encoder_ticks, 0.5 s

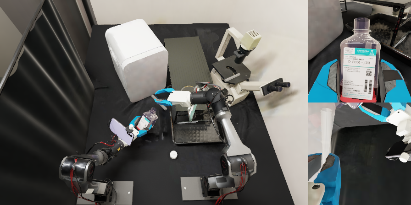R joints 6 88 -80 54 65 -120, 383 -16 285, 32 78 -54, -92 39 1, 11. L joints -8 89 -10 36 -57 127, 342 52 93, 70 -63 -33, -68 -74 -1, 76. Camera -93 9 1052, 51 -1 -86, -4 -100 -1
2118,3044,1139,2661,2782,686,11,1960,3061,1934,2460,1399,3494,76

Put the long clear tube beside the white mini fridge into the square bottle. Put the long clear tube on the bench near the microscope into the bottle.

2118,3044,1139,2661,2782,686,7,2018,3040,1970,2532,1419,3478,74
